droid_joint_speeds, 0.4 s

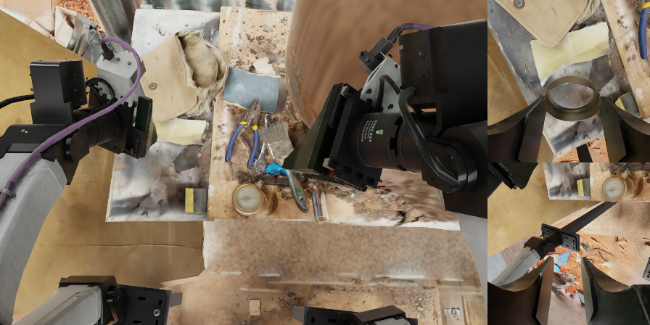R joints 18 77 95 -79 -27 34, 213 -62 322, 29 56 -78, -5 -80 -60, 31. L joints 7 73 50 -30 21 15, 309 213 132, 59 -30 -75, -32 -94 12, 59. Camera 55 1 778, 32 2 -95, 11 -99 1

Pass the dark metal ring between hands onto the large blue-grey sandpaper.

[0.19, 0.08, -0.20, 0.54, -0.48, 0.60, 0.65, 0.06, -0.32, -0.18, 0.46, 0.32, -0.47, 0.79]
